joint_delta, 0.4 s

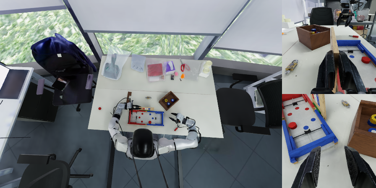R joints -60 -96 110 16 89 -46 62, 236 -242 93, 41 78 -48, 88 -47 -1, 37. L joints -47 39 -46 41 -58 -25 -77, 294 30 97, -1 -100 3, -100 1 -1, 7. Camera 70 26 1122, 32 0 -95, 5 -100 1

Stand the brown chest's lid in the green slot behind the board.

R500500500500500500500501 L489486494521507504502493
